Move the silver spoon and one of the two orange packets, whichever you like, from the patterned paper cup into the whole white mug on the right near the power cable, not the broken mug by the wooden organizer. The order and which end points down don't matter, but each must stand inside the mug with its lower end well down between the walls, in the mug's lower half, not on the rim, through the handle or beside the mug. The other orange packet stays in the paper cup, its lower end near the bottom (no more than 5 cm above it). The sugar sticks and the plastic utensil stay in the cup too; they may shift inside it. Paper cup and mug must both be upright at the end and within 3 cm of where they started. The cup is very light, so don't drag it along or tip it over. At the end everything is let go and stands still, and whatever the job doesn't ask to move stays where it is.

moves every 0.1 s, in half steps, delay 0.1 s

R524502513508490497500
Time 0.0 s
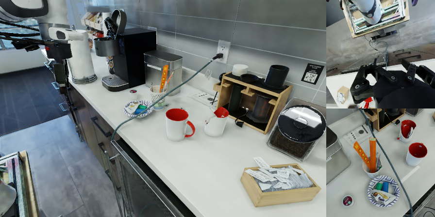C533 R412576391497598479462519590088e337484317

R547504526513480495500
R569506535518470492492
R583508539520466491492
R586510540522464490489
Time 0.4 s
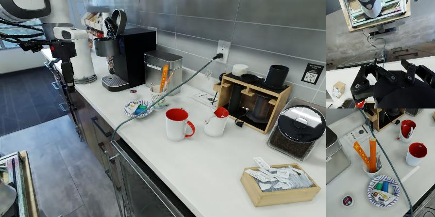C533 R420576396503599487453513587080e339484318

R586510542522462490500
R586510542522460490492
R585510543522460490500
R585510543522460490493
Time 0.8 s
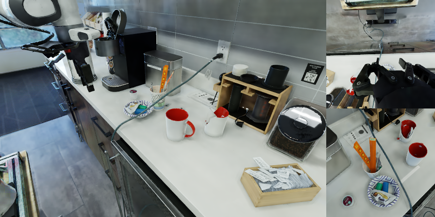C533 R431577402508600499441506580073e343482320

R583508545522460490500
R583508550522462490493
R581506552525462492495
R580508555525462493492
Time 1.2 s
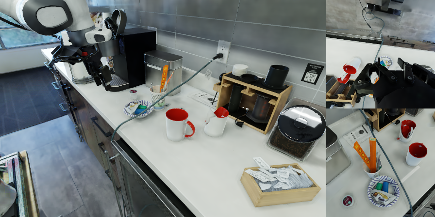C533 R444579407514598512427502568065e350481322

R580508555525462493500
R583508556525462492493
R585508555525462492500
R585508555524460490492
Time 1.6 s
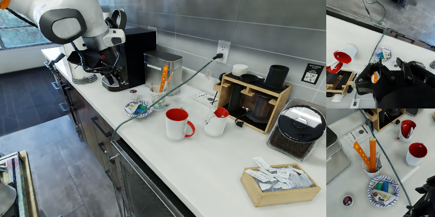C533 R457580415514595529415497552054e360480326

R587508557524460490500
R589506556524462490492
R591506555524462490500
R567506542518472490500
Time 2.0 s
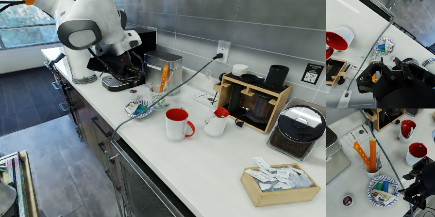C533 R467580421511591541407495537047e368481331

R565506541516474490500
R556504540514476491500
R554502539516476492500
R539502529511482494500
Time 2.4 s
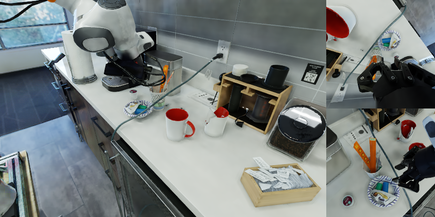C533 R478581426510586550403497524045e376482338

R534502524509484497492
R529500522509484497492
R526500521509484497494
R525500517509486497500
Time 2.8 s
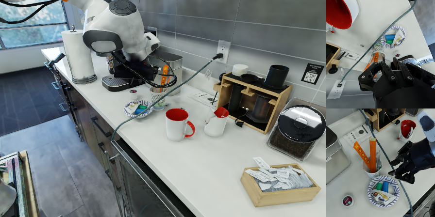C533 R482582429508584554402498518037e380484342

R524500515508488497500
R522500514508488497500
R521500512508488499500
R520500510508488499500
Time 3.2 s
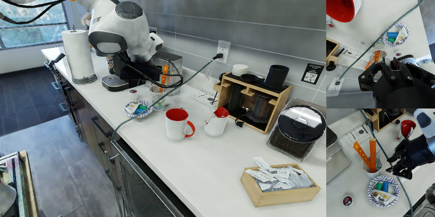C533 R485582431507582557401499513037e382485344

R516500505506492500500
R512500504504494499500
R507500502504494499500
R503498503
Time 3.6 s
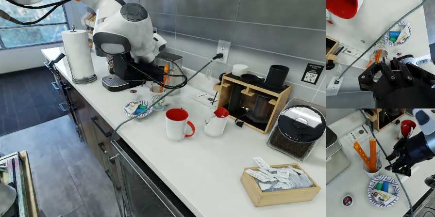C533 R486582432506581558401500511037e384486345

hold
hold
hold
hold
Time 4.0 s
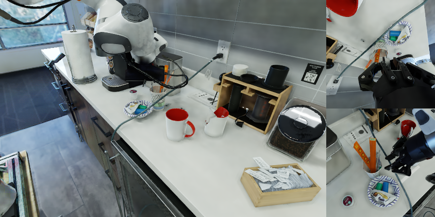C533 R487582432505581559400500509037e384486345

hold
hold
hold
hold
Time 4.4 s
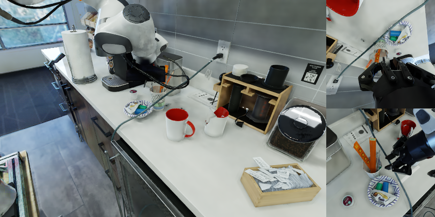C533 R487582432505580559400500509037e385486346

R503522520
R507546540
R509546537
R513560544
R517566549
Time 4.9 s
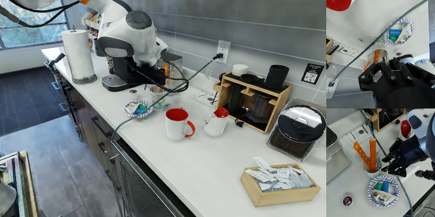C533 R486587437503580560400498508037e387488349

R516550539
R514532527
R513514513
R510500505
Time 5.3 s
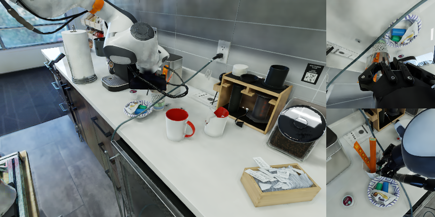C533 R487594441503580560400498508037e391491354

R507496502
R503498503
hold
R496498499500502500464
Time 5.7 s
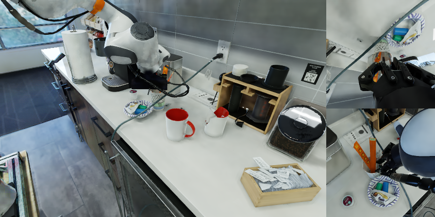C533 R489594442505580560400500509037e391491354

R494496496498502501464
R496498495498502501467
R494498496498502501478
R494498496499502503488
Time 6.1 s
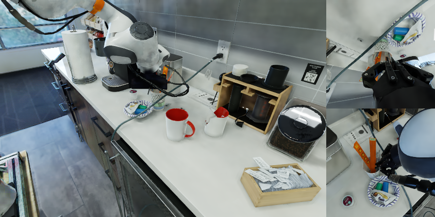C533 R489594442505580560400500509009e391491354

R494498494
R494470494
R494440494
R494396494
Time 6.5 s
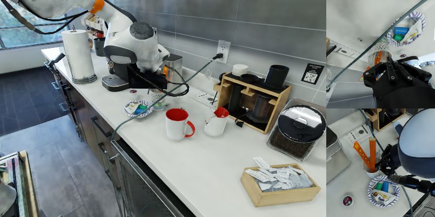C533 R489593442506580560400500509004e390491353

R492362494
R489344493
R488338489
R487346487
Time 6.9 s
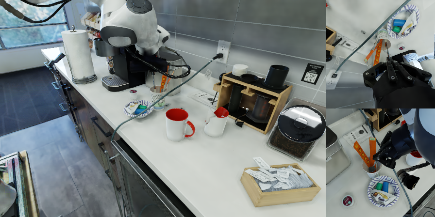C533 R490570443507579561400501510004e385487348

R489356487496500506496
R491408486496500506496
R495454487493500504496
R497494486493500504496
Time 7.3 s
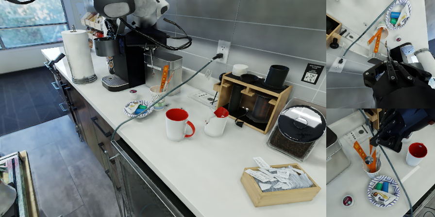C533 R488552443507578562400501509004e382485343

R499510485491500505496
R500512487494500506496
R500512487494500506496
R503508490495502504496
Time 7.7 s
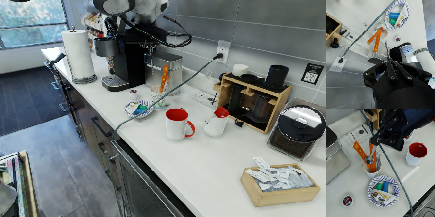C533 R488551442506579561400501509004e381484343

R504504494
hold
hold
hold
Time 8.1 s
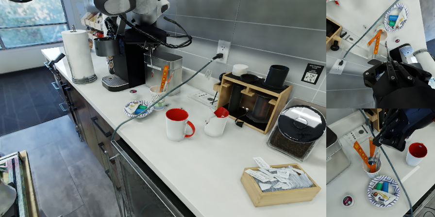C533 R488552441505580559400499510004e382485343

hold
hold
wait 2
R513502476499504504496
R526502453499510509496
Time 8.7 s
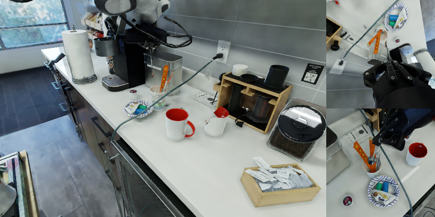C533 R488552441505580559400499510004e382485343

R540502431499514511496
R547502422500518513496
R549502422501518515496
R547504427503518514496
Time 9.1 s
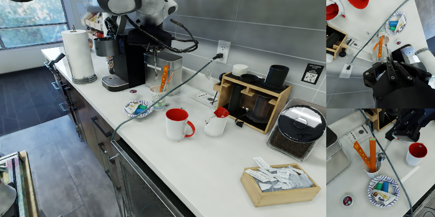C533 R495553429505581558402493518004e383485342

R545504429503518514496
R547502433503518514496
R546500436505518515496
R548500437505520515496
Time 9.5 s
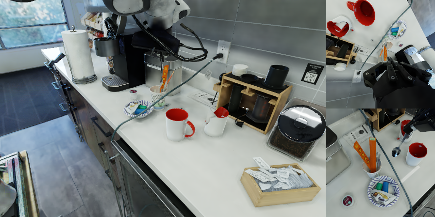C533 R501554417505582556404488527004e386485341

R548500437507520514496
R548500437507520514496
R551500438507518514496
R551498438507518514496
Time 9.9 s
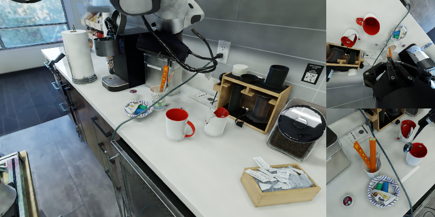C533 R509555403505583556409480537004e390487340

R553498437507518514496
R553500439507520514496
R552510442507520514496
R551520444507518514496
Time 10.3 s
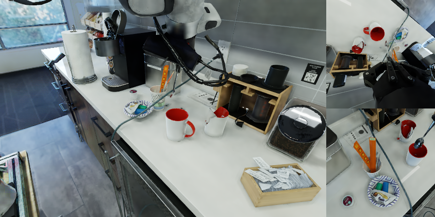C533 R516556391504583555415473546004e395489340

R541542460506516511496
R533562474505512509496
R518578496506508506496
R508584512507506502496
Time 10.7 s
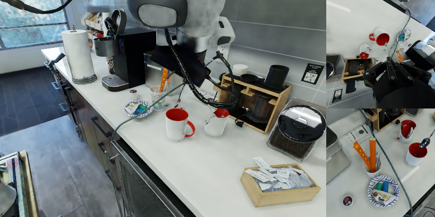C533 R520562383503584555420469551004e399491340

R503588520508504497496
R495590523507502496496
R494562519508500493496
R491556518508498493496
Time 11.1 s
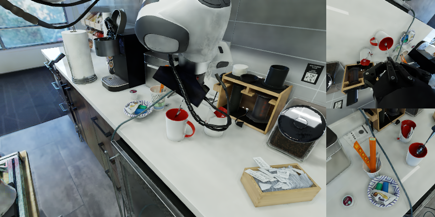C533 R521577384501584555423466553004e403494342

R491550518508500491496
R491550518508500491496
R493538515506500492496
R494534515506500492496
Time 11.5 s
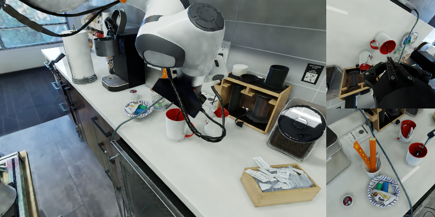C533 R520585386501584555422466553004e404495343

R494530513506500492496
R494528513508500491496
R494526513508500493496
R496524512506500494496
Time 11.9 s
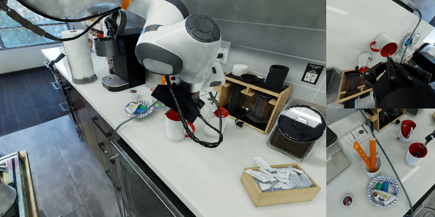C533 R519589386501583555422466553004e405495344

R498522511506500492496
R498522511506500492496
R498522511506500492496
R498516511506500492496
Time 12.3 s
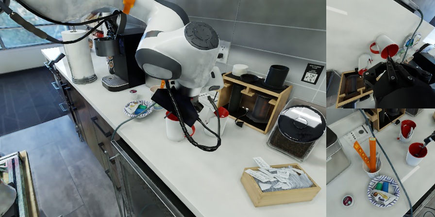C533 R519591386501584555423466553004e405496344

R497510510506500492496
R497506510508500491496
R499502509508500491496
R499502509506500492496
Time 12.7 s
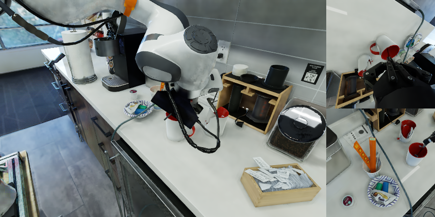C533 R519593387501583555422466553004e406496344

R498502507506500492496
R496502506504500494496
R493498504
R492494501
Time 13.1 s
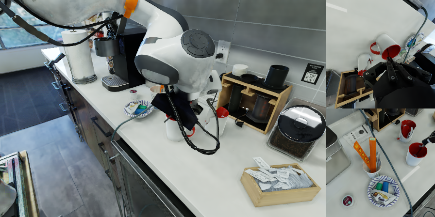C533 R519594388503582557421467552004e405496344

R494490500
R496490499
R497494499
hold
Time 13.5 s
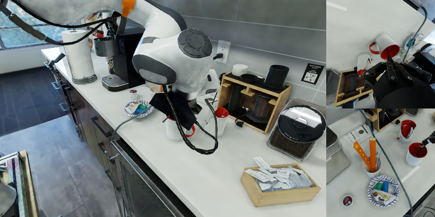C533 R518592388504582557421467552004e404495344

hold
R502504499
R502504499
R504502499
R504502499
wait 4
R503502501500500500525
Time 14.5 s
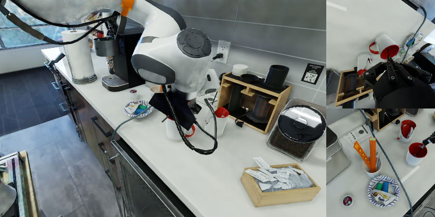C533 R518593388504582557421467552004e404495344

R502500499500500500525
R503478497500500500523
R502454495500500500512
R501420502502498499500
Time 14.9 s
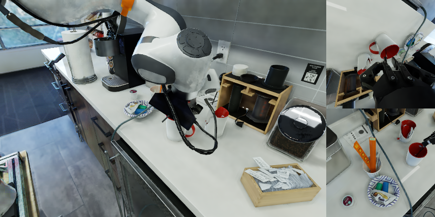C533 R519592387504582557421467552028e404495343

R493394511503496501500
R485406535506490504500
R480428558511486507500
R479462575511484507500
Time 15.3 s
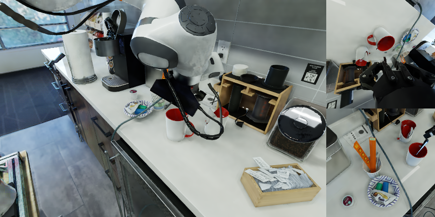C533 R519578392504579561418467547029e402493342

R483486586513484508500
R488496593517484507500
R493500596517482507500
R496502592518480504500
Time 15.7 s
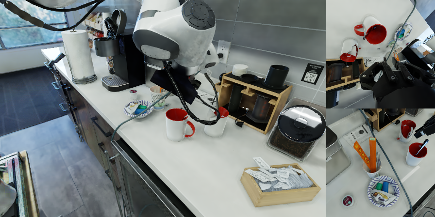C533 R516576404498575566416463539029e403494344

R498500592518480504500
R498500592518480502500
R498498594520478502500
R497498590518480502500
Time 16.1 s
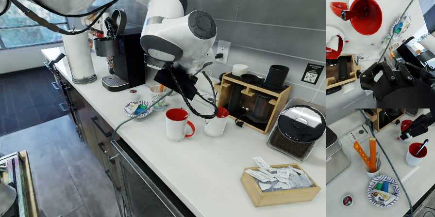C533 R514576420490568573413459527029e407498347

R500498578516482503500
R501498565513484502500
R502498542510488503500
R501498534510488503500
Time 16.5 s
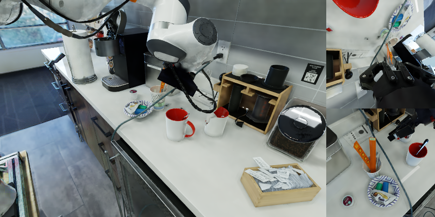C533 R513576431485563576411458518029e411502350

R500496530510490503500
R500498530509490501500
R499498528507492502500
R498500526505492502500
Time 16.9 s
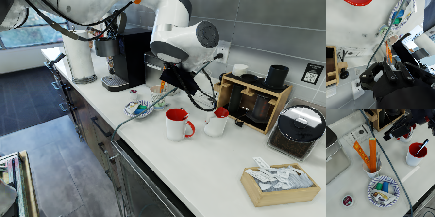C533 R513576434483561577411457514029e413504351

R496500527505492502500
R496500525505492502500
R498500524505492502500
R498500518505492502500
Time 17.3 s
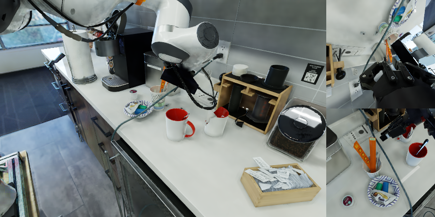C533 R513576437482560578410457512029e414505351

R498500511505494502500
R498500507503494503500
R498500505503496503500
R498500505
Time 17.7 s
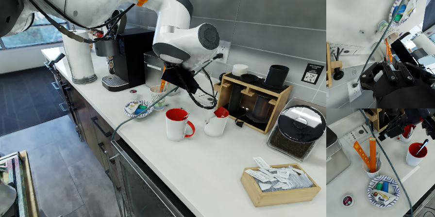C533 R513576438481559578410457510029e415506352

R498500505
R497500503
hold
hold
